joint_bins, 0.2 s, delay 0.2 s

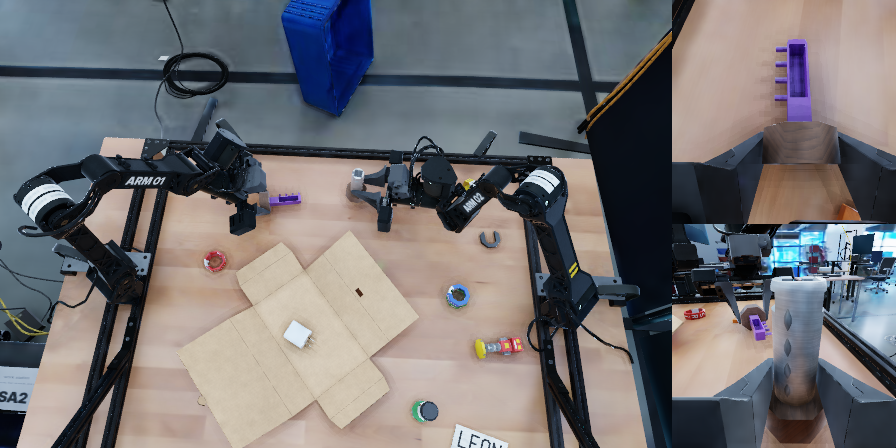R joints -39 131 49 75 -32 -3, 260 -27 56, 16 98 -12, 99 -16 -2, 28. L joints 51 94 40 -5 24 35, 222 189 25, 10 -60 -80, -99 -16 0, 46. Camera -224 7 992, 38 1 -92, 5 -100 1

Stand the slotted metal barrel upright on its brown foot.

128 132 129 131 128 128 0 128 128 128 128 128 128 0
